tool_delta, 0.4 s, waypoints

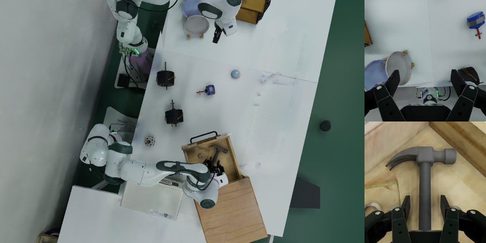R 194 1319 -169, 22 85 48, 91 0 -42, 49. L 195 1188 557, -4 100 3, -30 1 -95, 87. Camera 1554, 0 100 5, 100 0 0

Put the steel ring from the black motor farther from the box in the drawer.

R498500517499504500499 L500500500500500500501
